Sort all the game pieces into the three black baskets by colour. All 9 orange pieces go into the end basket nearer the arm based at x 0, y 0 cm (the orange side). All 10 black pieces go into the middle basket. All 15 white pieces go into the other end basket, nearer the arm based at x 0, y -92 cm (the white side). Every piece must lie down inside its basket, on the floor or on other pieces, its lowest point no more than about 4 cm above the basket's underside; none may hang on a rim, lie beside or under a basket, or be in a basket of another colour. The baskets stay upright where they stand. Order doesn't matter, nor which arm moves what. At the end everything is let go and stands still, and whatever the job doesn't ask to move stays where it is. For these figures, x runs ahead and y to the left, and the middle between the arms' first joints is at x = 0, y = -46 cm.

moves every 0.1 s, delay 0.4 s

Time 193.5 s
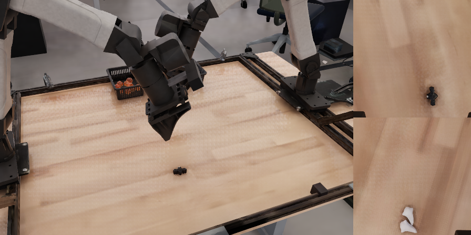C535 R503630463467591475439500579031 L497624404545589504508500400034

R495492500 L508498501500496498500
R496493500 L507498501500497498500
R498496501 L507498501
L506499501
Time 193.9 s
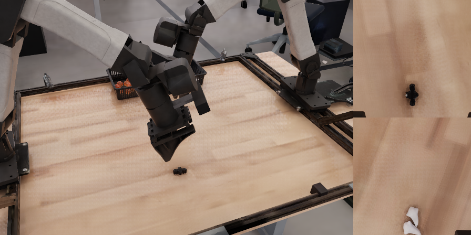C535 R504632463470592474436501577031 L496631397539592505513500401034

R501500502 L504500500
L502502500
hold
hold
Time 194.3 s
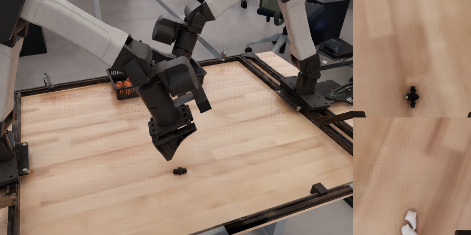C535 R503630462469591473436500576031 L497630397540592506515500401034

hold
hold
hold
R492498495500500501500 L508497501500501499500
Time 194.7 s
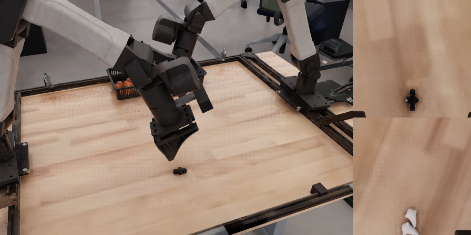C535 R503630463469591473436501577031 L498631397540591507516500401034

R485497491500501503500 L516496502500502497500
R481504487 L520503504
R482514487501502501500 L517511505
R491533488501502497500 L508528503500502503500
R498545491501501496500 L500540501500502504500
R501535495501501497500 L496531499500502504500
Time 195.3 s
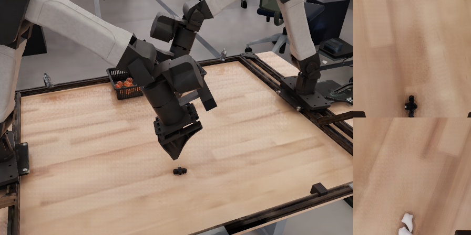C535 R500628462467590473436499577031 L502629397542590507517499401034

R502523498 L495519499500503502500
R502512498 L495508499
R501509498 L496504499
R503509498 L494504499
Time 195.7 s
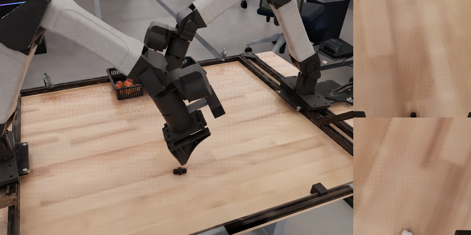C535 R497636459469591473436501577031 L506637399541591507518500402034

R504510498 L492505499500502502500
R505509498 L493504499
R504507499 L495501499
R502504500 L499499499
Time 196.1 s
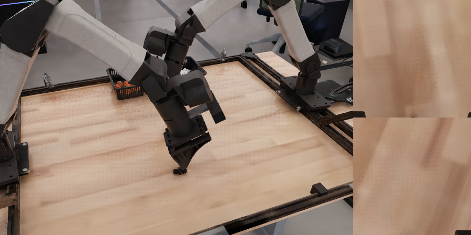C535 R496638459468591473436500577031 L506639399542591507517500401034

R500502500 L500498499
L500497499
L500497499
L500497500
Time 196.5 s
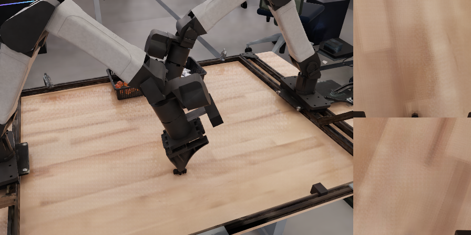C535 R497639459469591473436501577031 L504641399540591507516501401034

L500497500
L500498500
L500498500
L500498500
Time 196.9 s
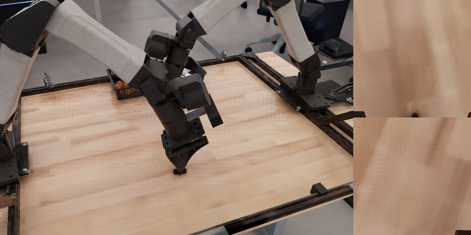C535 R497640459469591474437501577031 L504641399540592507516501401034

L500498500
R500505500 L500502499
R500510501 L501507499
R500512501 L501510500
R501513501 L502511500
R500510501 L503511500
R498507500 L503511500
R497503500 L503509500
R497501500 L502509500
L501509500
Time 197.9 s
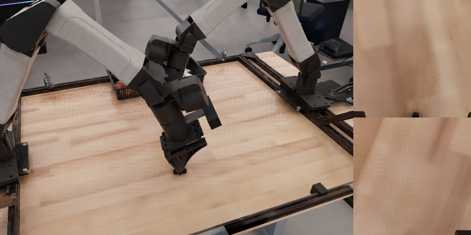C535 R498643459470592474437501577031 L504642399540591507516501401034

L501509500
L500510500
L500510500
L499509500
